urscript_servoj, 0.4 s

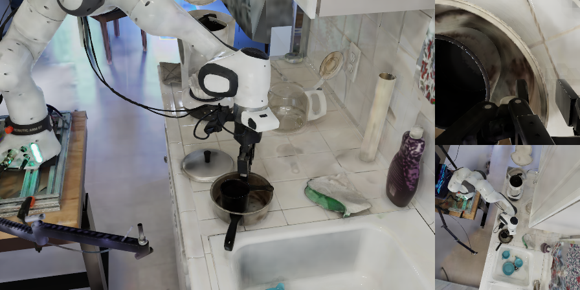R joints -9 39 -23 -90 6 128 -5, 602 -363 45, -8 -16 -98, 41 90 -18, 26. Camera 351 -1324 870, 14 80 -59, 98 -18 0
servoj([-0.1596, 0.6856, -0.4092, -1.5734, 0.0962, 2.2345, -0.0879])
rq_move(177)

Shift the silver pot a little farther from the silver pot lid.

servoj([-0.1591, 0.6554, -0.4079, -1.5661, 0.0924, 2.1977, -0.0894])
rq_move(160)
